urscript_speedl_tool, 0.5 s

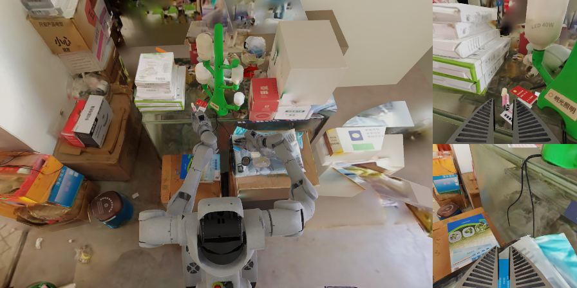R 115 1394 749, -66 67 34, 47 0 88, 18. L -125 1216 858, -27 43 86, 95 -1 31, 32. Camera 1303, 0 88 47, 100 1 0

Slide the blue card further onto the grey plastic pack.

speedl(in_tool([0.000, 0.000, 0.000, 0.00, 0.00, 0.00]), a=5) # right
rq_move(218) # right
speedl(in_tool([0.002, -0.005, -0.029, 0.00, 0.00, 0.00]), a=5) # left
rq_move(183) # left
